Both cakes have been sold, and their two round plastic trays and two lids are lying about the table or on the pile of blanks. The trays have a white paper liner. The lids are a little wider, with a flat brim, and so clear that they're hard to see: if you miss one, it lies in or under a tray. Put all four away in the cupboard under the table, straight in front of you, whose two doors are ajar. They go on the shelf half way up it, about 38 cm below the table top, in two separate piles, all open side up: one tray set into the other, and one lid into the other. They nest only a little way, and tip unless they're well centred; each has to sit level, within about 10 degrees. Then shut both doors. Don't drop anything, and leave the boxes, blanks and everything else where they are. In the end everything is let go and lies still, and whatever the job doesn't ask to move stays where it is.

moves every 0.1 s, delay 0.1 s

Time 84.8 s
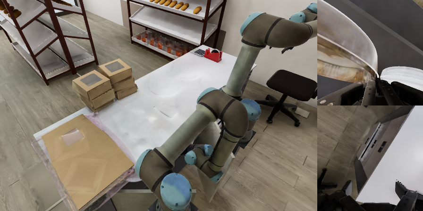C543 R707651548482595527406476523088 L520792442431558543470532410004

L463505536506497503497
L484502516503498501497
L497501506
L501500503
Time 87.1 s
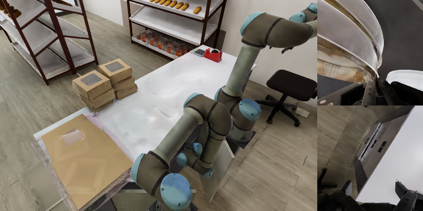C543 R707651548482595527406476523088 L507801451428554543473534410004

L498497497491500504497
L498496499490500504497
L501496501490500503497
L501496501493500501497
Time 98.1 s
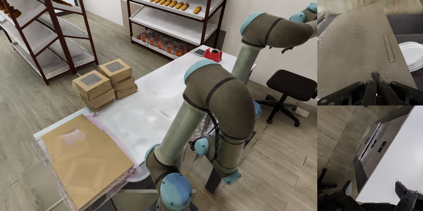C543 R707651548482595527406476523088 L549739415456575550426501433001

L485502510
L485502510499499500500
L486502510
L486501510500498500500
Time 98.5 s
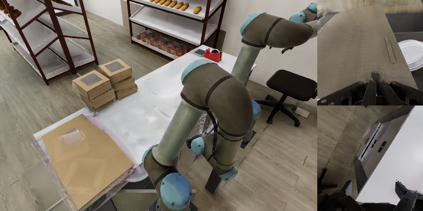C543 R707651548482595527406476523088 L543740419456576548427501432001

L488501511
L489502512
L491502513499499500500
L490501513
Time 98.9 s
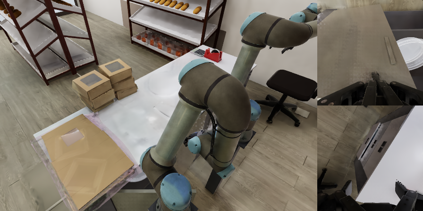C543 R707651548482595527406476523088 L539740422455576548428501431001

L491501512
L490501512
L492501511500499499500
L494501510
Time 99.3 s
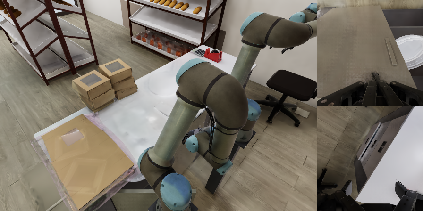C543 R707651548482595527406476523088 L535741427455576547428500430001

L506485497
L516468485
L524456475
L521459471499499501500
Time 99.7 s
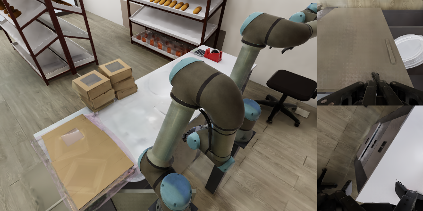C543 R707651548482595527406476523088 L539734425455576546429501430001

L513475480
L506489492
hold
hold
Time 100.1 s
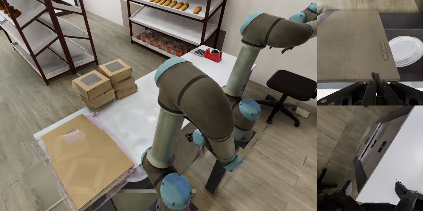C543 R707651548482595527406476523088 L543726419454577545429500429001

L504502496499501500500
L514506483497501499500
L526512462493501498500
L534517440490501497500
L534519421487501498500
L528518407486500501500
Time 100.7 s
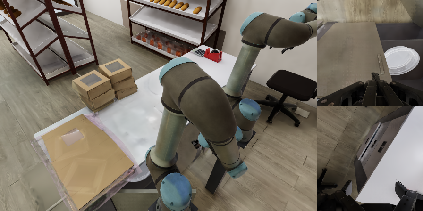C543 R707651548482595527406476523088 L555731400458583537428494431001

L517514397486498504500
L503508394488497508500
L488501397490496510500
L477495406493496513500
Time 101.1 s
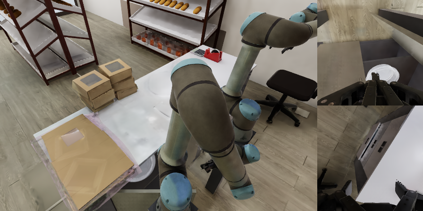C543 R707651548482595527406476523088 L559734367452584524431480431001

L468490418496495514500
L465487432499495514500
L465486448502496512500
L471488464503497510500
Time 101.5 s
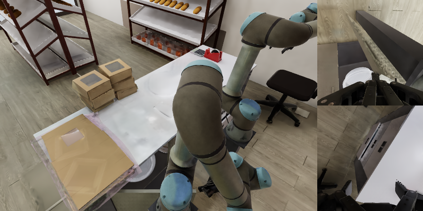C543 R707651548482595527406476523088 L549730338437576516440466428001

L480492480502498507500
L489497492501499503500
L495500499
L497500501
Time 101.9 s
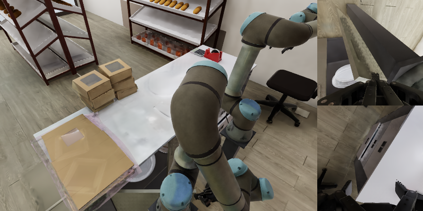C543 R707651548482595527406476523088 L543728330432571517444463426001

L498500501
L497500501
L498500501
L498500501
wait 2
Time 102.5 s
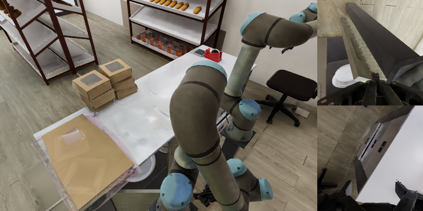C543 R707651548482595527406476523088 L543728330432571517444463426001

L499506501
L499512501
L499516502
L499516502
L499516502
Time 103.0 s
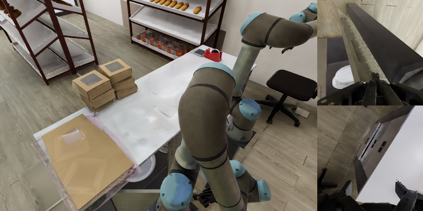C543 R707651548482595527406476523088 L542732331432571517443463426001

L499516502
L499513504
L499510506
L499505509
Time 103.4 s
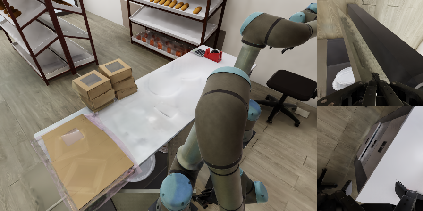C543 R707651548482595527406476523088 L542737331432571517443463426001

L499502510
L498500512
L498500513
L498500515
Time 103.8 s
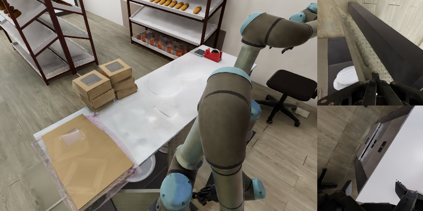C543 R707651548482595527406476523088 L542738335432571517444463426001

L497500516500501500500
L497500516
L497500516500502499500
L497500516
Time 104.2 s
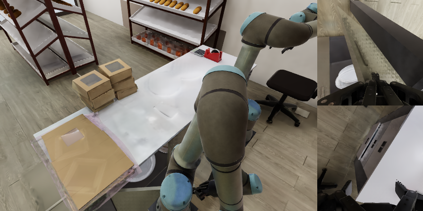C543 R707651548482595527406476523088 L541738341432571518443463427001

L497501516
L496501516
L496501516500501500500
L495500516
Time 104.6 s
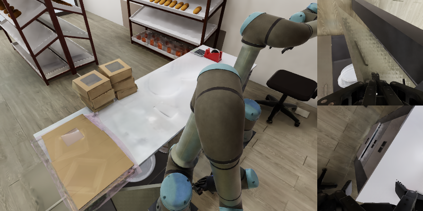C543 R707651548482595527406476523088 L540738347433572518442464427001

L495500515500502499500
L495500515
L496500515
L495501516
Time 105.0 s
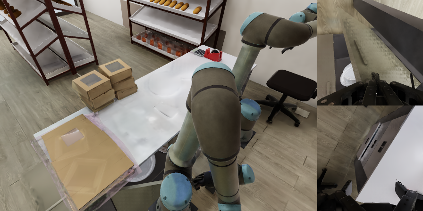C543 R707651548482595527406476523088 L538738352434572520440464428001

L495501515500501500500
L495501515
L494500515500502500500
L494500515
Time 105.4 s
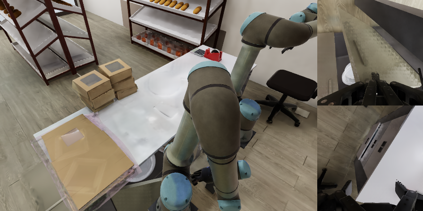C543 R707651548482595527406476523088 L536738358434572520439465429001

L494501515
L494501515500501499500
L493501515
L492500515
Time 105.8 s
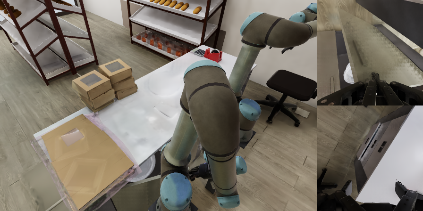C543 R707651548482595527406476523088 L534738363435573521438465430001

L493501514500501499500
L492501514
L492501514
L492500515500501500500
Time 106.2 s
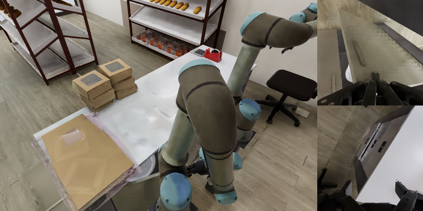C543 R707651548482595527406476523088 L532739368436573522437466431001

L492501514
L492501514499502500500
L491501514
L491501514
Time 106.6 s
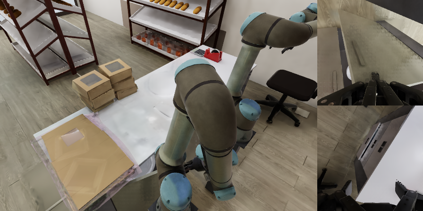C543 R707651548482595527406476523088 L529739374436574523435465432001

L491501513500501499500
L491501513
L490501513
L490501514
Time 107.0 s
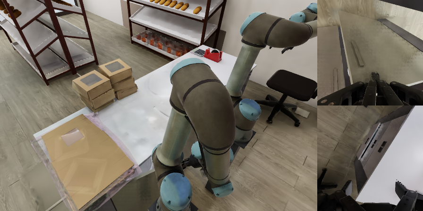C543 R707651548482595527406476523088 L526739379437574523434466433001

L490501513500501500500
L490501513
L490501512500502499500
L489501513
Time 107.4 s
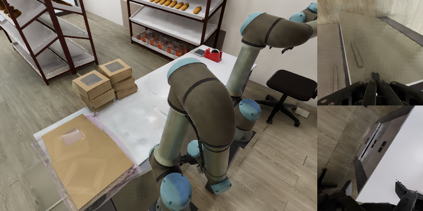C543 R707651548482595527406476523088 L522739383438575524433466434001

L489501512
L489501512500501500500
L490501512
L489501512
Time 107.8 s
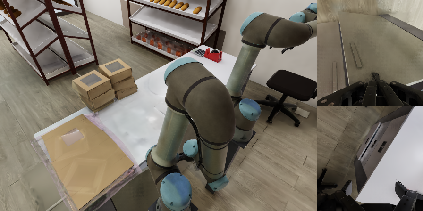C543 R707651548482595527406476523088 L519740388439575525432467435001

L489501512500501499500
L489501512
L488501512
L487502511500501500500
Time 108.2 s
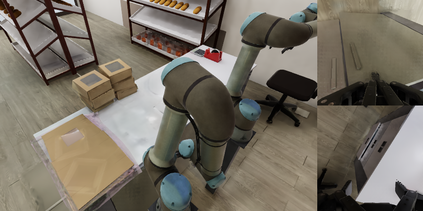C543 R707651548482595527406476523088 L515740392440576526431468435001

L488502511
L488502510500502500500
L488501510
L488501510
